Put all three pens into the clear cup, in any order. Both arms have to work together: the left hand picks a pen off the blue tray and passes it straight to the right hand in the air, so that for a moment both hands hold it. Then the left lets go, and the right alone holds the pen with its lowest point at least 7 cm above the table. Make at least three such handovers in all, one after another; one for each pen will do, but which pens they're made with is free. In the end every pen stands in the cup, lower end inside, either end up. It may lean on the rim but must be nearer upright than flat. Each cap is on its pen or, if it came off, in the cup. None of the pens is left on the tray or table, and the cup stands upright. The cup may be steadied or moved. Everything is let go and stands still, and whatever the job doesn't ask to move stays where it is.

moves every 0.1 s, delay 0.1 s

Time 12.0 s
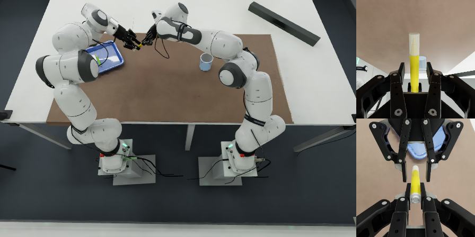C566 R445719478430571505507500600017e570666385 L440727479570571496507500600042e396646367

R569474495499500493490 L438477504503511507500
R585477491499499488490 L422487505507518513500
R594484488499499484490 L416502508509524516500
R598492488500499482490 L417515512510527518500
R598499488500499481490 L419527515510528518500
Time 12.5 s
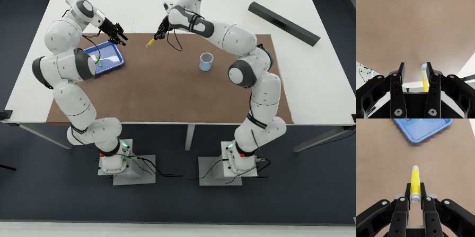C566 R465710480436577504508501600017e578658381 L419720480562578493519494598042e393646368

R597503489500499480490 L421532516510529519500
R596504489500499480490 L421534515509529519500
R595503490500499480490 L420533514510529519500
R594502490500499481490 L420534514511528519500
R594501490500499481490 L420536515512528520500
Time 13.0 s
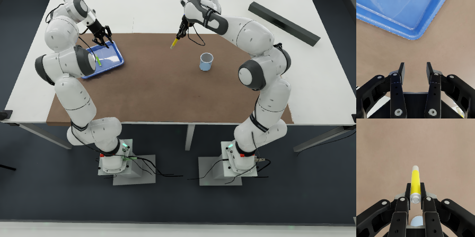C566 R503709480459591504509500600017e588648372 L387733485534593488557489581042e388652377

R593502490500498481490 L423541513512528520500
R593502490500498481490 L427546511511528520500
R587504490500498484490 L438552506509525518500
R582506490500498486490 L447556503508522515500
R569507489500498491490 L463552499505515510500
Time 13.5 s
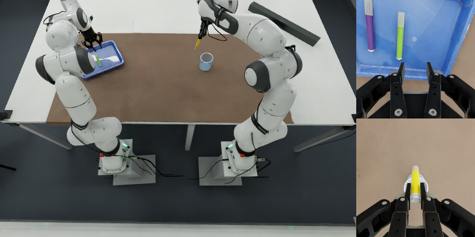C566 R537710481482598503510499600017e593645367 L361749491508600497582495557042e386655380

R559508488500497495490 L474548497502509507500
R543507488500497497490 L483535495500505504500
R532506488500497498490 L488524496500504503500
R518503489 L490513496500503503500
R510502490 L490505496500502503500
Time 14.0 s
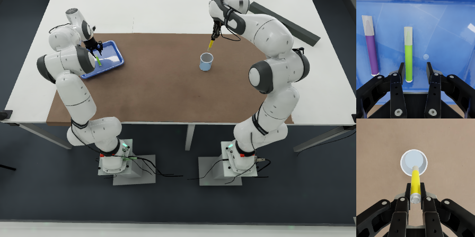C566 R554712481488599502510499600017e596643363 L355765492503600500587498549042e384658383

R507501491 L491502496499502503500
R506501492 L491501495499502503500
R506501492 L491501495499502503500
R506500492 L491501496499502502500
R506500493 L493501496
